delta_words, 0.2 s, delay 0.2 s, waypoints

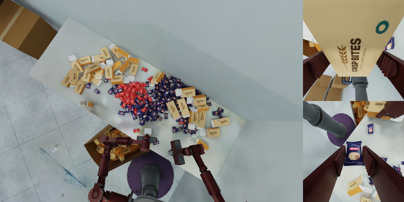R 155 1205 -272, -21 95 -23, -17 20 96, 29. L -42 1381 -213, -2 97 -23, 100 0 -8, 67. Camera 1441, 0 99 11, 100 0 0

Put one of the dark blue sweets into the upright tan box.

R right 46 up 48 near 52 tipaway 8 cw 11 tipright 19 close 4 L right 0 tipaway 0 close 3
